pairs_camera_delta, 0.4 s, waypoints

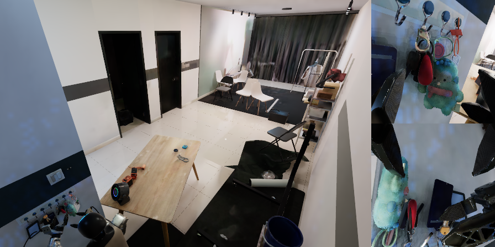R -801 692 1252, -94 -24 -23, 11 44 -89, 80. L -865 646 1206, -19 -74 65, 96 -27 -3, 80. Camera 1369, 0 -88 -47

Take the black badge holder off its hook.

L: position x=-4 y=+10 z=-9 rotation rx=-1.4 ry=-5.3 rz=-0.9
